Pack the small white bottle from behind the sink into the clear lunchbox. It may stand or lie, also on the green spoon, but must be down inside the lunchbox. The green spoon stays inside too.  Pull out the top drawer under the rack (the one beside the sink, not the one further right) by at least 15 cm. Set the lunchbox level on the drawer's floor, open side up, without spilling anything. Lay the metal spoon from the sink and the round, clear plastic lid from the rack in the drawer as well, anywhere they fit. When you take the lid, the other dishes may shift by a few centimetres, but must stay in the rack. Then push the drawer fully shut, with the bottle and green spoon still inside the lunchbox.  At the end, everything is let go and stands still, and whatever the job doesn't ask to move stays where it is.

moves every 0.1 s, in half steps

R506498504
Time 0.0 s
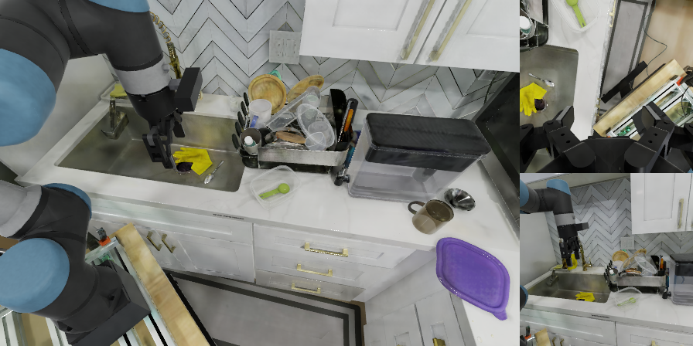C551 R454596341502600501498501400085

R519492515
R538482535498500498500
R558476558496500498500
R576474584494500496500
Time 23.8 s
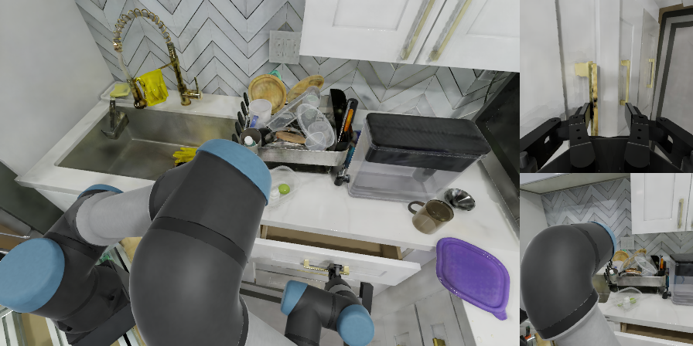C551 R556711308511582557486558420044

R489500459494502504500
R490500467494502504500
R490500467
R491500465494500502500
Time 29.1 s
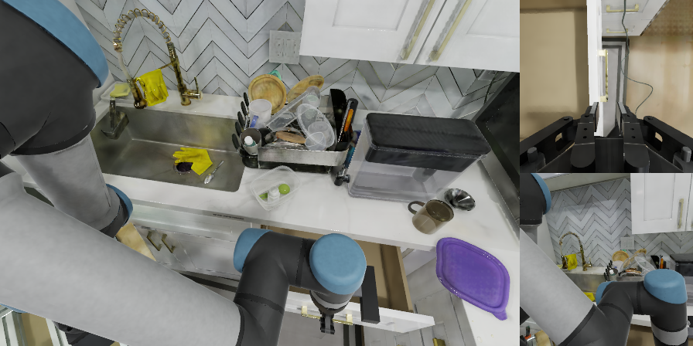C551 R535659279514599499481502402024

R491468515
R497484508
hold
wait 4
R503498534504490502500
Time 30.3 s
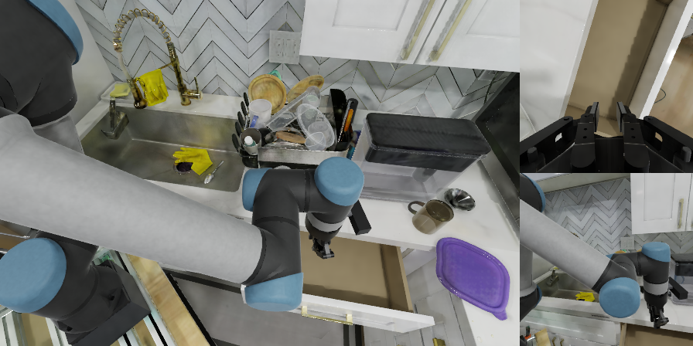C551 R533650319504600508520507402024

R451462703511440513500
R434464688511444515500
R429460693509442515500
R464484586504474506500
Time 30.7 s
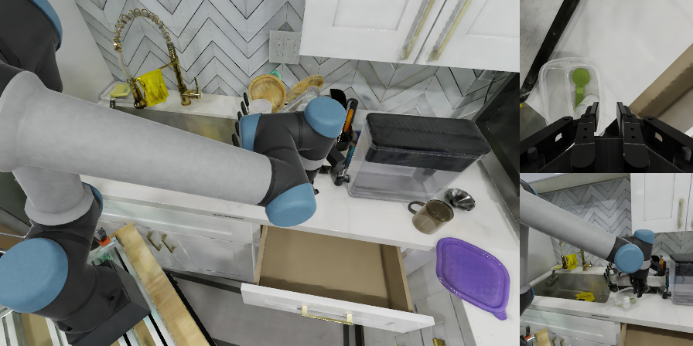C551 R522644351492599513550515415024

R490498521502494500500
hold
hold
hold
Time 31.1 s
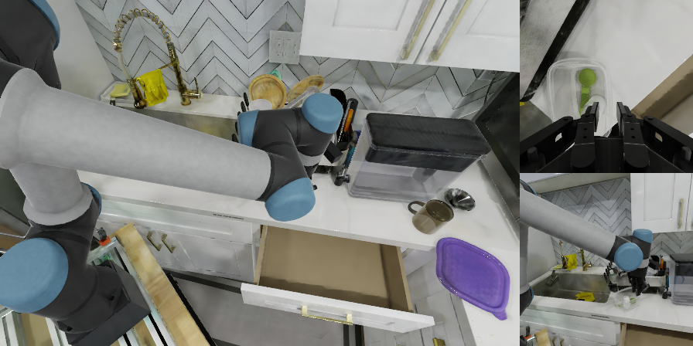C551 R522644352492599514551516415024

hold
R500534504
R495590510
R493612514
R491574509
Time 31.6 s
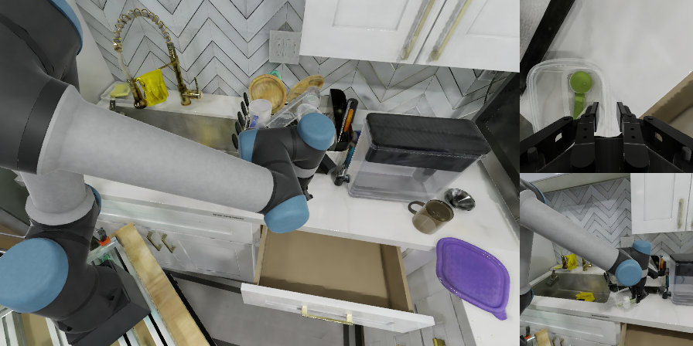C551 R521657353493599514551516415024

R496526504
R496504502
R496504502
R496504502
R498504502
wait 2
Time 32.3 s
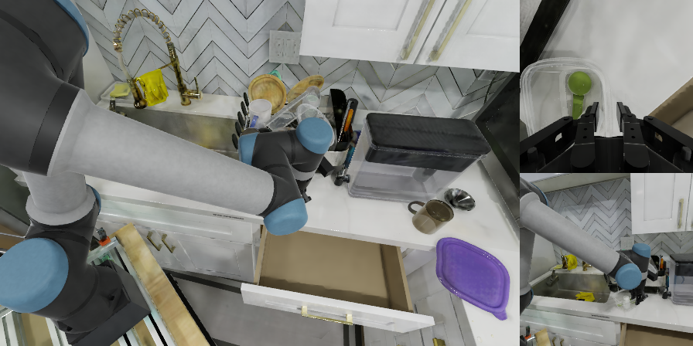C551 R521659354492599514551516415024

hold
hold
R500500500500500500476
R500500500500500500476
R500500500500500500478
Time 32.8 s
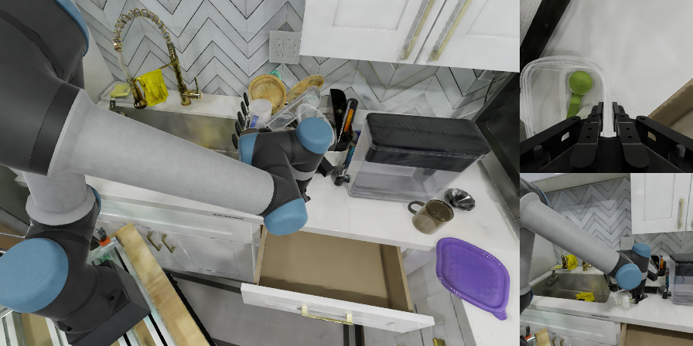C551 R521659354492599514551516415011

R500500500500500500489
R500500500500500500489
R500500500500500500489
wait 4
R500492494
R499484490
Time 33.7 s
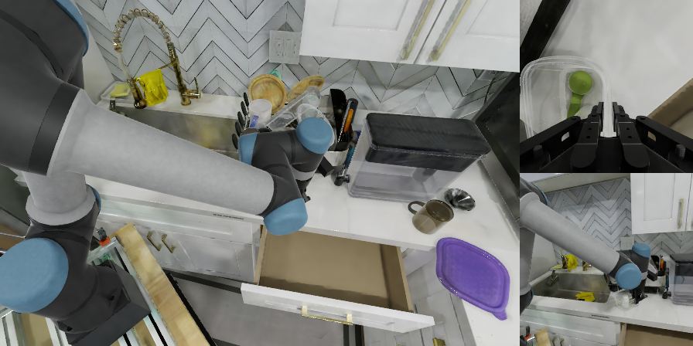C551 R521659354492599514551516415011

R502472476
R505462466
R510452451
R512446443
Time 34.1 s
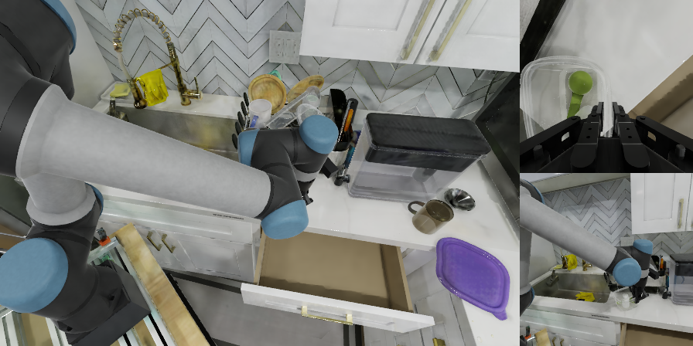C551 R521652347491599514551516416011

R514450445
R514456453
R510472473
R507482484
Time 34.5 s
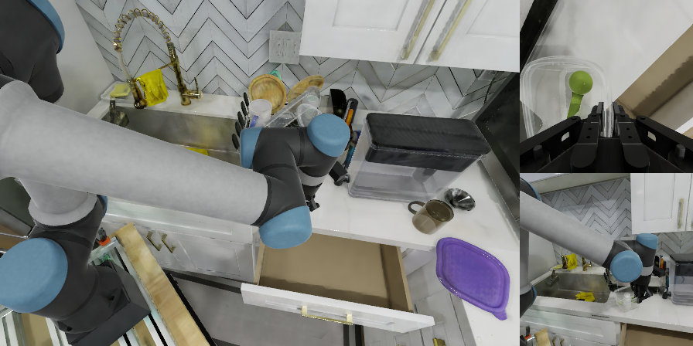C551 R522647341491599514551516416011

R504492494
R504492494
R502494496
R502496498
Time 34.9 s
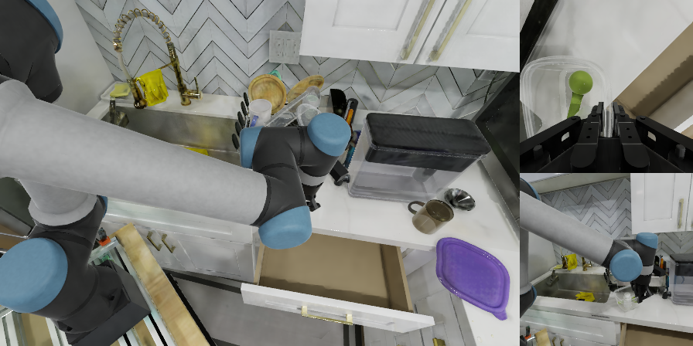C551 R523646340492599514551516415011

hold
hold
hold
R504506472500512500490
R511516407498542500490
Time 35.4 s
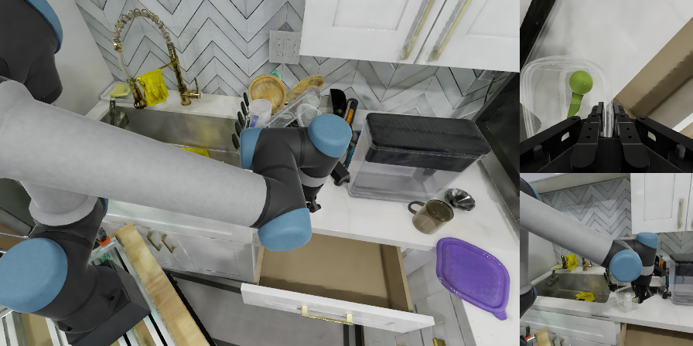C551 R524646337493599514547516413011

R511530328498578500490
R500538283500602502490
R485538292502598500490
R481526354502572500490
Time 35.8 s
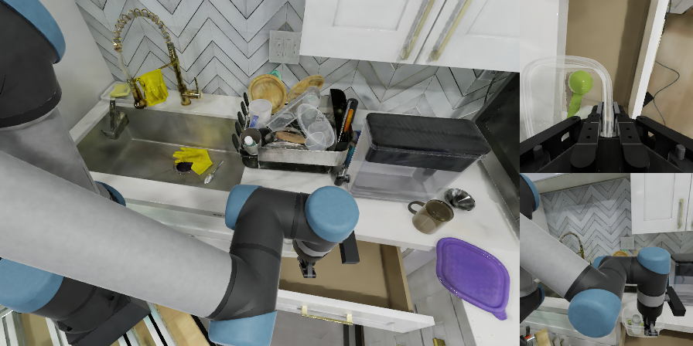C551 R523652302501599515492515401011

R485514433500534500490
R493504485500508502490
R498502504
R498502504
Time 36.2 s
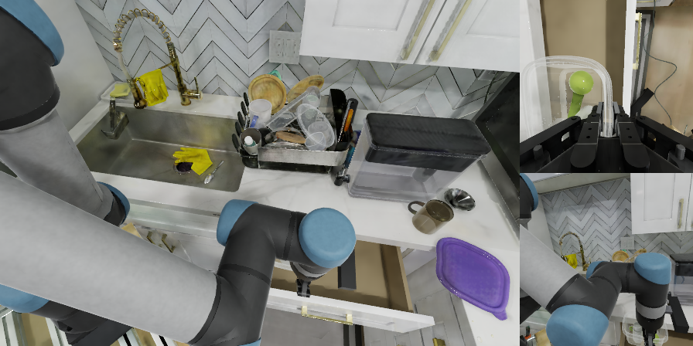C551 R522653296502599515483515403011

R498504504
R498504504
R498502504
R498502504
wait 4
R504516504
R517556513
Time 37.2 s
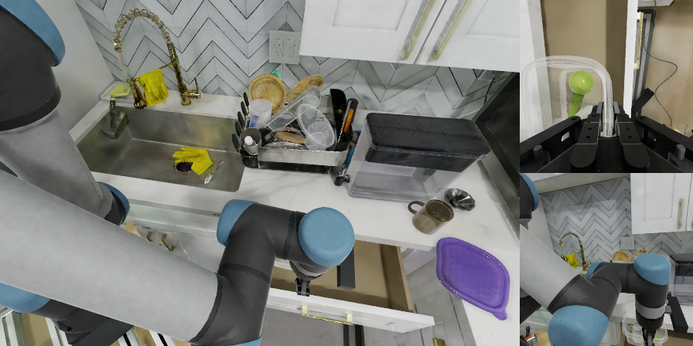C551 R523655297502599515484515403011

R530612526
R533660541
R522690550
R506698557
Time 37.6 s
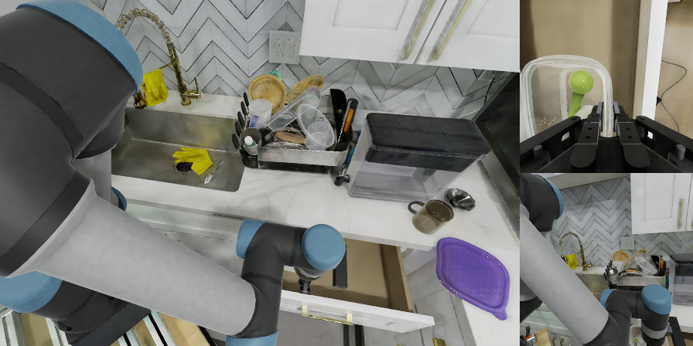C551 R528683304502599515484515403011

R490686557
R482652549
R484598533
R491544513
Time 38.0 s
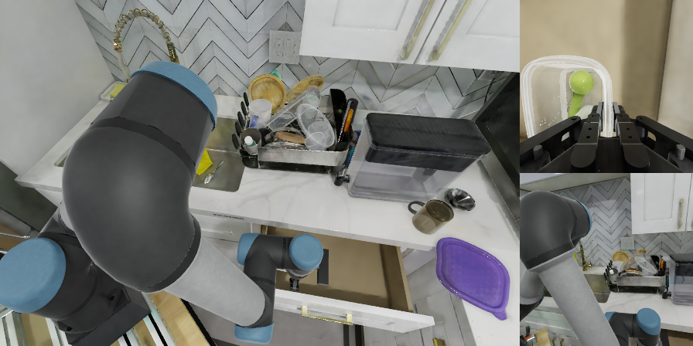C551 R525708312502599515484515403011

R496510504
hold
hold
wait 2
R502500500500502498514
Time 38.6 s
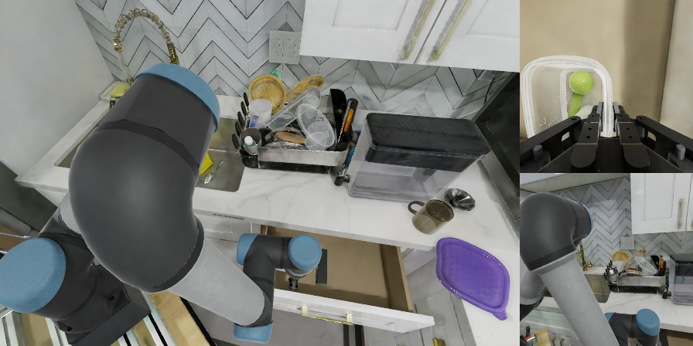C551 R525709313502599515484515403011

R502500500500502498513
R500500500500500500513
hold
R500476496
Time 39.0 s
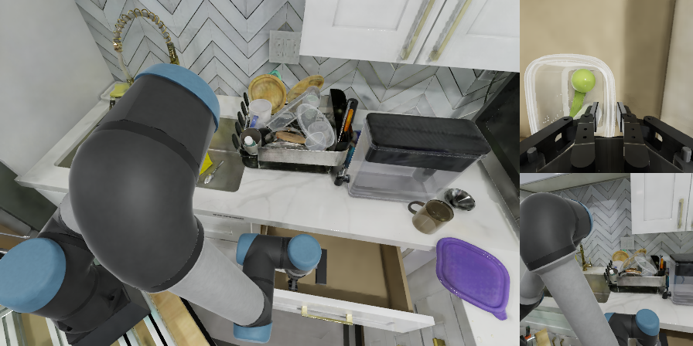C551 R525709313502599515484515403024

R503452492
R497416488
R491396485498498498500
R479380492496496494500
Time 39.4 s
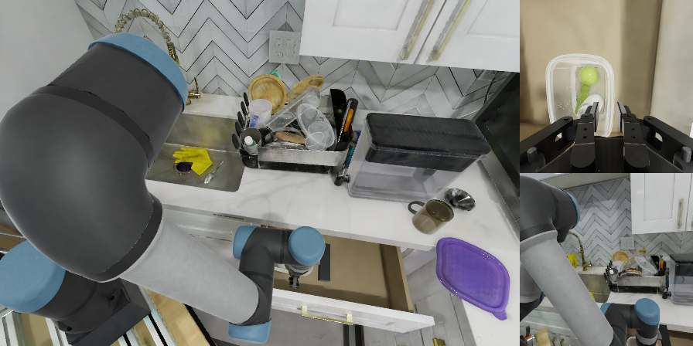C551 R524697311502599515484515403024

R470380500495492490500
R459380509491490487500
R455382513489488487500
R451386516489488487500
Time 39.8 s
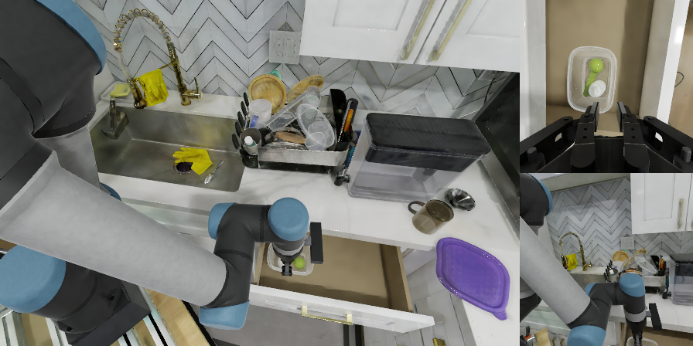C551 R516673313509599510491511401024

R453390517491488487500
R461410513493490489500
R469426510493490491500
R482462505496494496500
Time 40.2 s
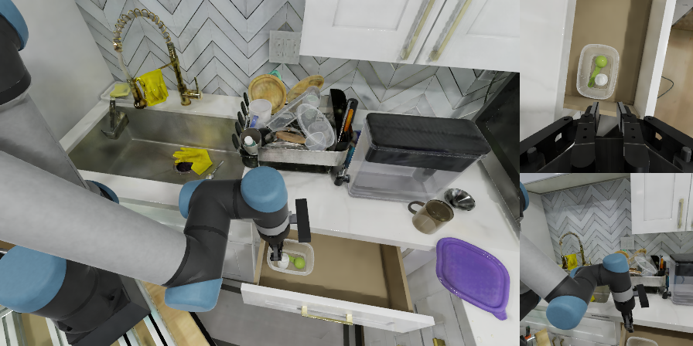C551 R510657315515599506498507400024

R492482503
R498500500
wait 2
R495498512500498500500
R483496541498488500500
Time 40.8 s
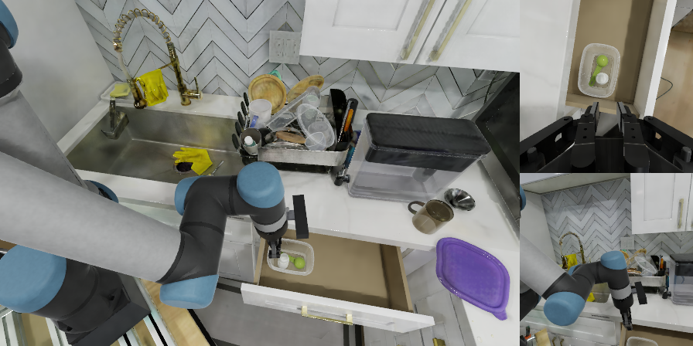C551 R509656316515599506500506400024

R464494586498474500500
R440492628496460500500
R414492658498452500500
R387490676496444500500
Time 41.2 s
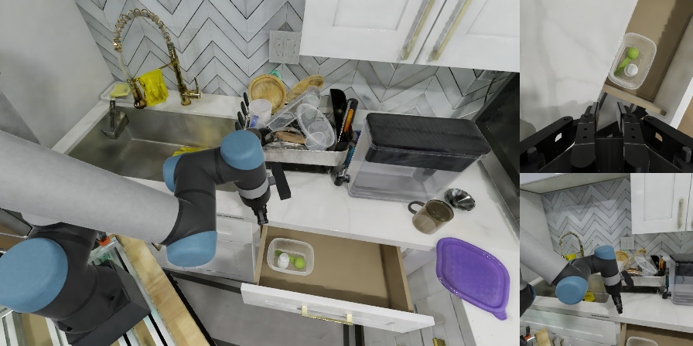C551 R497655340513599508525505403024

R362488680496436500500
R341488675496432500500
R324488659496432498500
R315490637496434498500
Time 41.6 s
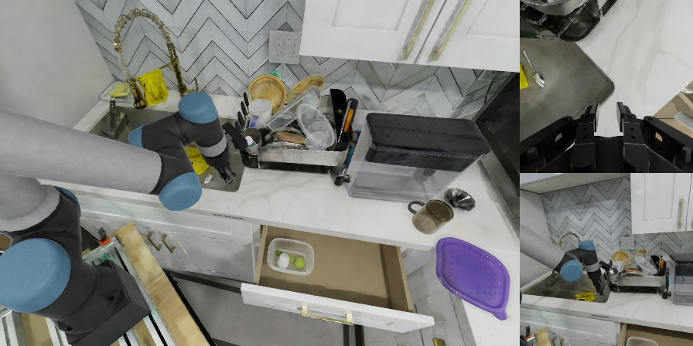C551 R468653371510599511562502422024

R317490613496438498500
R329492586498444498500
R353492563498452498500
R385494540498464498500
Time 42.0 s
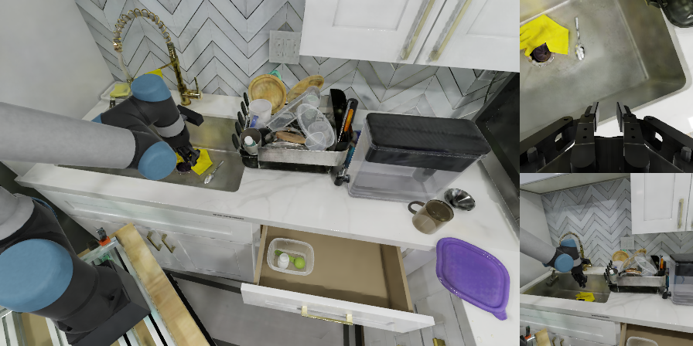C551 R439652386507599512585501447024

R428496523498478500500
R469498510500490500500
R494498502
hold
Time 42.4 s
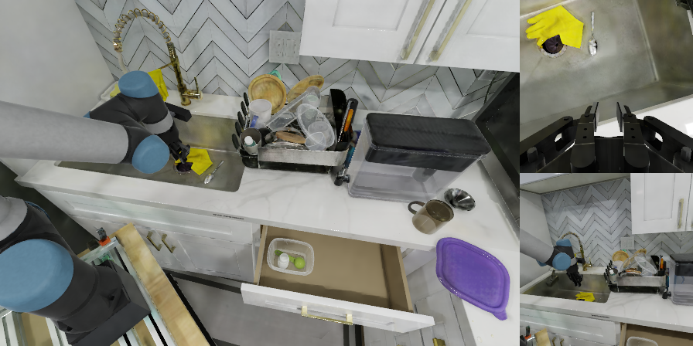C551 R432651388506599512588500453024

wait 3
R502502506
R510512523
R523526546
R537542571
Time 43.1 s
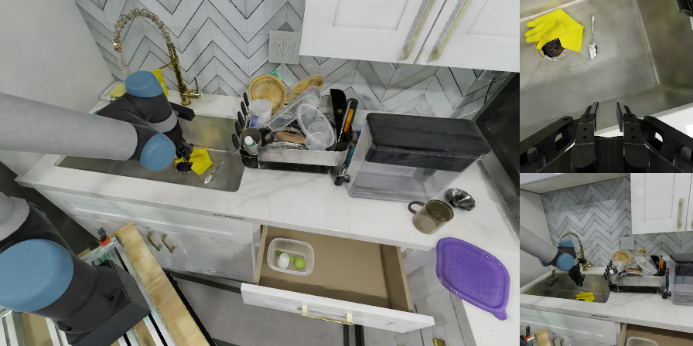C551 R435654393506599513588500453024

R543562591
R546584608
R544606616
R537628619
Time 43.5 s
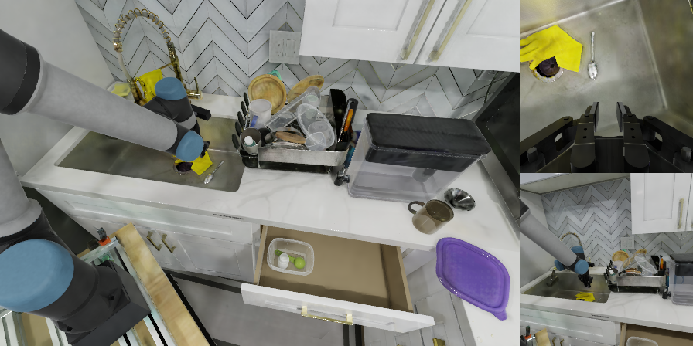C551 R443670412506599513588501453024

R529646617
R518662608
R509668595
R500666578
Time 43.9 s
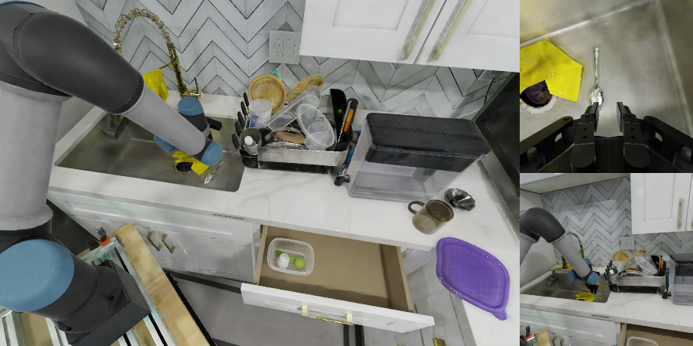C551 R446699431506599513588501453024

R493656562
R489636545
R488606531
R491568517
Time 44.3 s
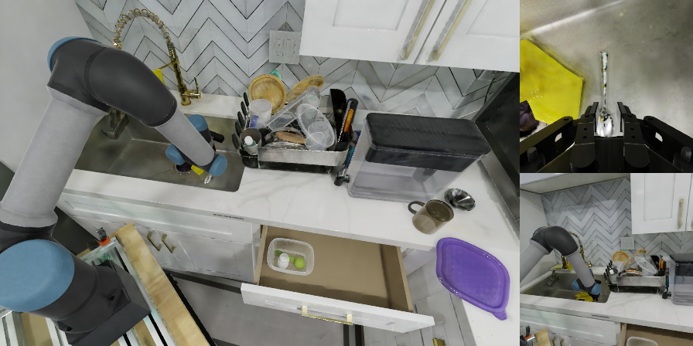C551 R445722438506599513588501453024

R493532508
R498510504
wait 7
R498502500
R498504500
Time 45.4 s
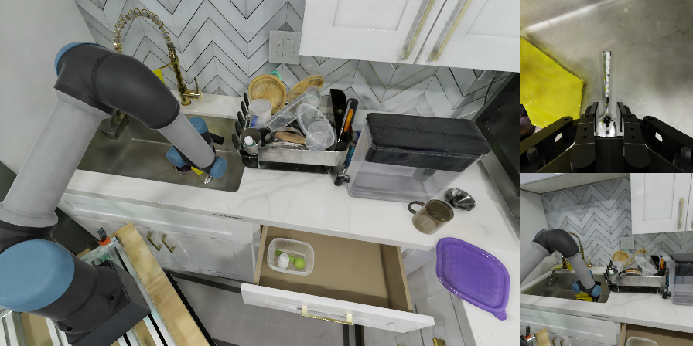C551 R444724439506599513588500453024

R498506500
R500506500
R500506500
hold
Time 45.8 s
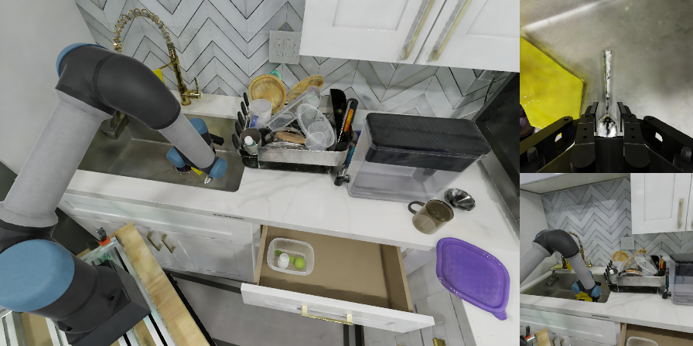C551 R444725439506599513588500453024

R500504498500502500500
R498504500
R498506500
R498506500500502500500
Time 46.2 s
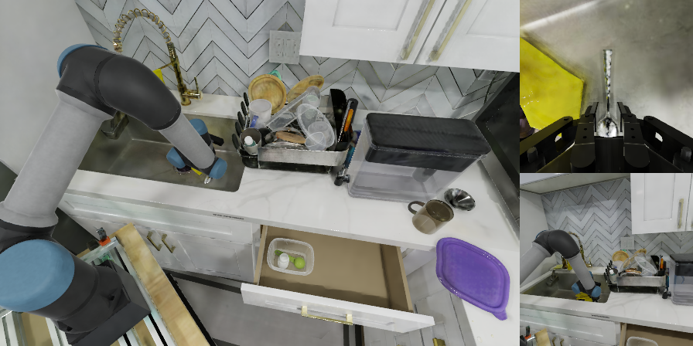C551 R444726439506599513588500452024

R500504498
R500504498
R500504500
R500506498
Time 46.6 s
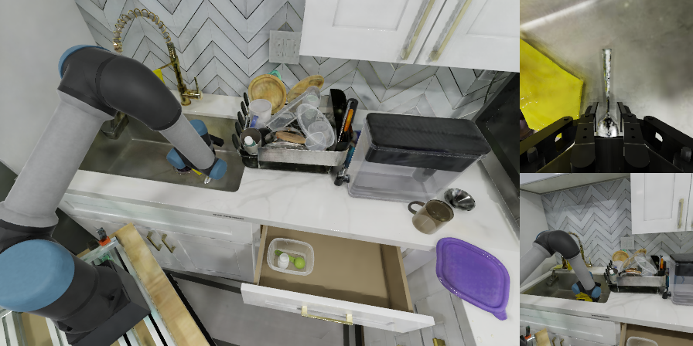C551 R444727439507599513588500452024

R500506500
R500506498
R500504498
R500502498
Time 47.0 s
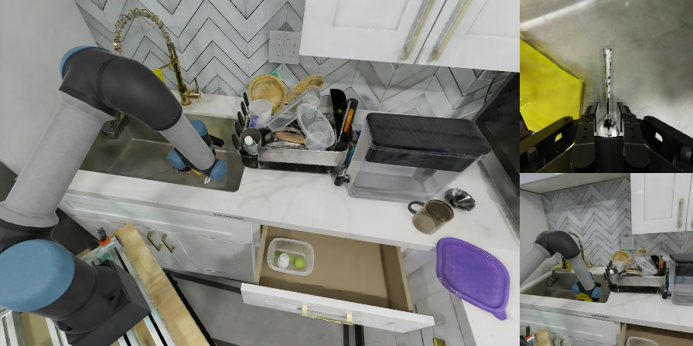C551 R444728439507599513588500452024

R500502498
R500504498
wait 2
R502502500
hold
R502504500
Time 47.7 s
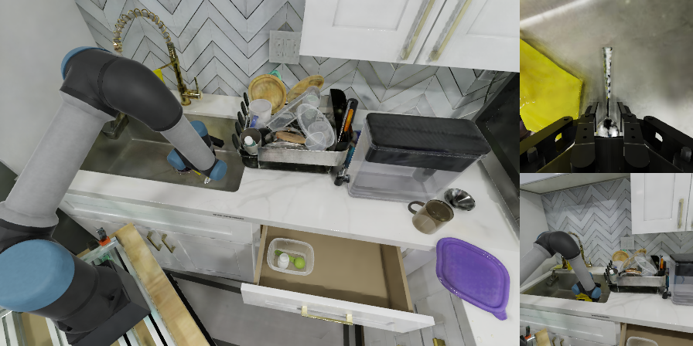C551 R444728439507599512588500452024

hold
hold
R502502500
hold
hold
R500502500
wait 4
R500498498
R498496498
R498496498
R498496500
R498496500
R498496500
hold
hold
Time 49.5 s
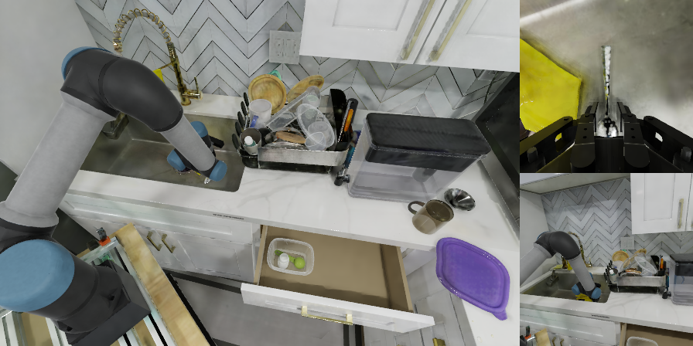C551 R444729438507599512588500452024

R500498500500500500476
R500498500500500500476
R500498500500500500478
R500500500500500500489
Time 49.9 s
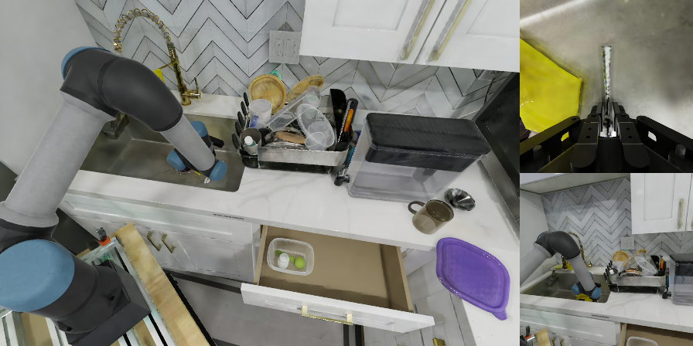C551 R444728438507599512588500452012

R500500500500500500488
R500500500500500500488
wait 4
R494478496
R490456493
R483418489
R479400486
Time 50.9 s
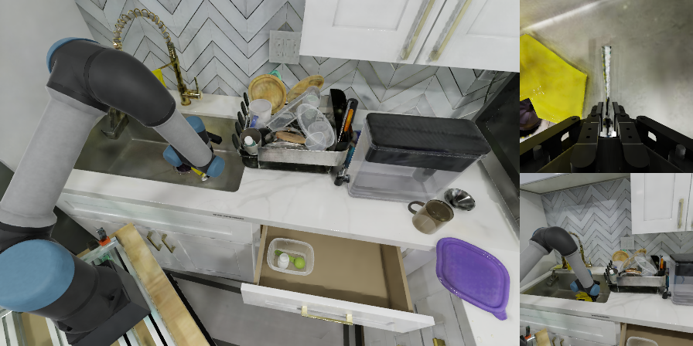C551 R442721437507599512587500452011

R478384478
R478382474
R483384459
R486390447
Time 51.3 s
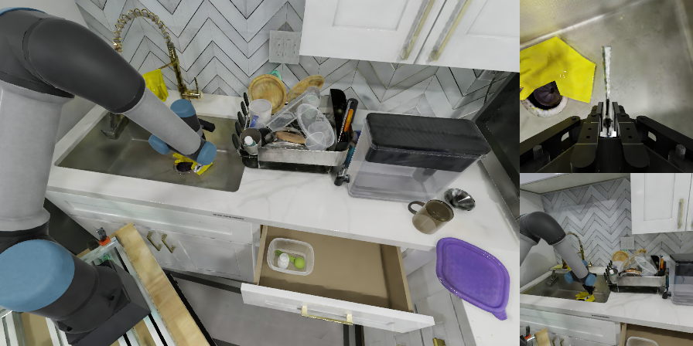C551 R438698431507599513587500452011

R494402425
R498408416
R503416406
R505418406
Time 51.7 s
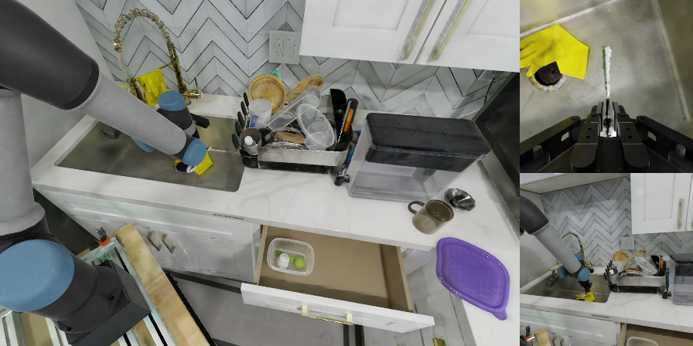C551 R437681416507599512588500452011

R505422404
R505422404
R505420404
R505420404
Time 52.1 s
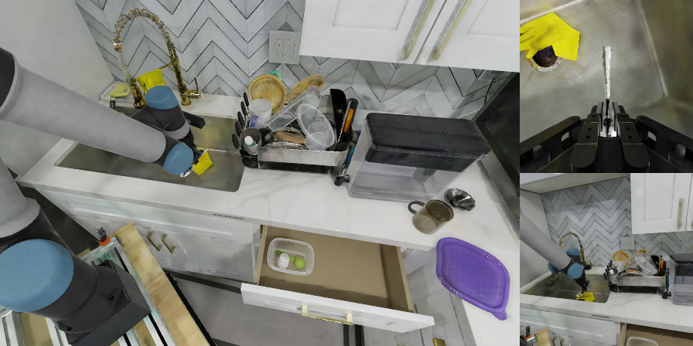C551 R438666398507599512588500452011

R505420404
R505422402
R505422402
R505422402
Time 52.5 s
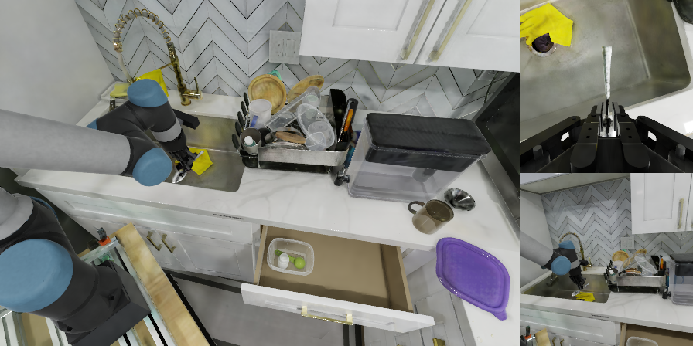C551 R439652380507599512588500452011

R505422404
R505422404
R505424406
R503426408
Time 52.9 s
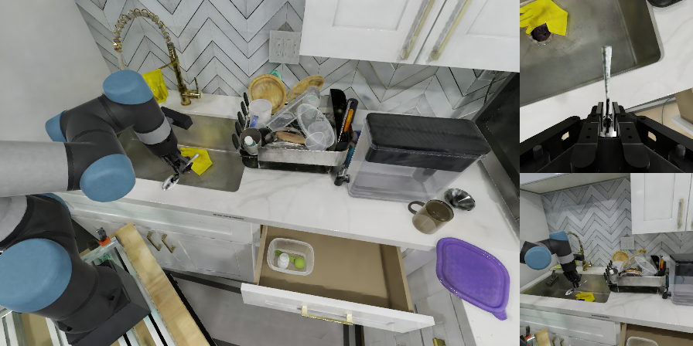C551 R440637363507599513588500452011

R504438424
R502452440
R502474470
R503488488
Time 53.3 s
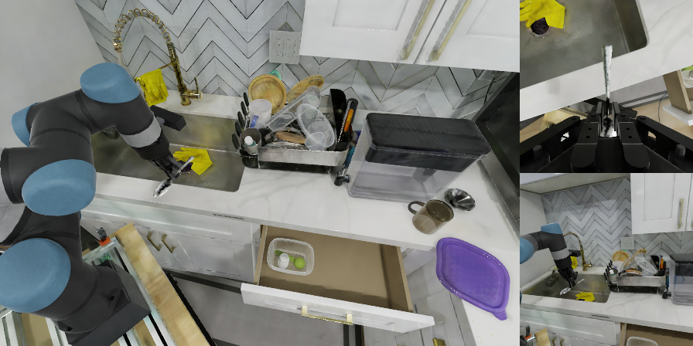C551 R440630353507599512588500452012

hold
R504498500
R504498502
R504498502
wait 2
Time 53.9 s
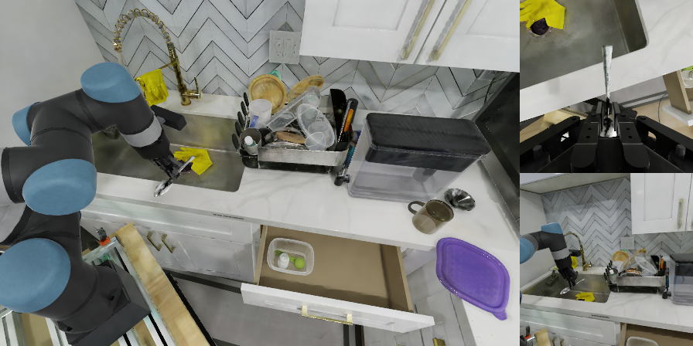C551 R440630353507599513588500452012

hold
R510498501
R540492503
R586486504500504500490
R636484502500508500490
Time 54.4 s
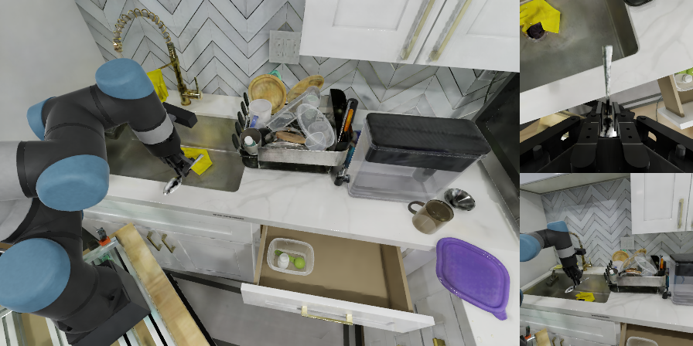C551 R450628354507599512587500451012

R677488495500510500490
R712500480500510500490
R740516460500510500490
R756536435500512500490
